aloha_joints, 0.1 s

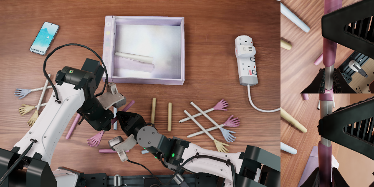R joints 66 87 28 36 16 -83, 213 96 122, 62 68 -38, 26 27 93, 12. L joints -17 88 64 -80 19 30, 179 139 130, -31 -27 -91, -64 -66 40, 8. Camera 40 30 906, 30 0 -95, -2 -100 -1
[-0.305, 1.532, 1.123, -1.399, 0.334, 0.526, 0.09, 1.148, 1.519, 0.493, 0.631, 0.284, -1.449, 0.13]

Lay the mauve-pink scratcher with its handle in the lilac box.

[-0.310, 1.537, 1.123, -1.404, 0.342, 0.523, 0.00, 1.148, 1.519, 0.494, 0.631, 0.284, -1.451, 0.00]
